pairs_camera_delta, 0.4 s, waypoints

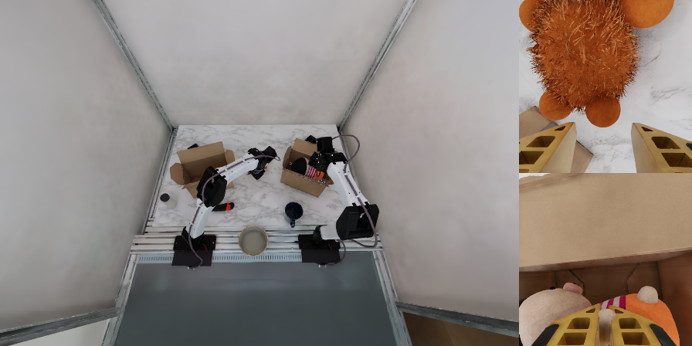R 289 -47 952, 9 0 100, 86 51 -8, 4. L -36 -6 1049, -19 19 96, 72 69 1, 40. Camera 984, 1 -49 -87

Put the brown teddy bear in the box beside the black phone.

R: position x=+1 y=+9 z=+35 rotation rx=+4.3 ry=-0.2 rz=+0.8 grip=-4 | L: position x=-1 y=+1 z=+21 rotation rx=+0.7 ry=+0.2 rz=-0.9 grip=+1
